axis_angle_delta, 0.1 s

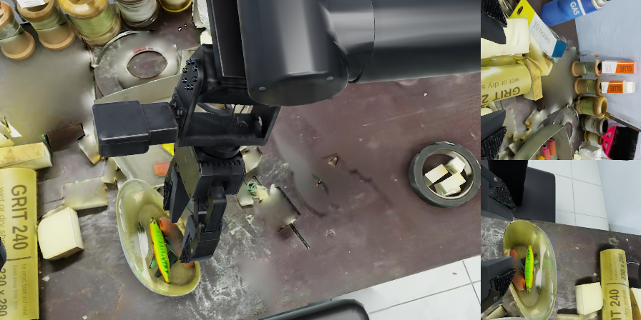R 278 47 166, -38 42 -82, 92 10 -37, 48. L 374 331 144, 79 -22 -57, -26 -96 0, 82. Camera 167 -3 767, 30 -8 -95, -26 -97 0

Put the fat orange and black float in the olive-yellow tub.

right position: 0.7 -3.5 0.2; rotation: -0.02 -0.79 0.62 0.2; gripper: 5.9
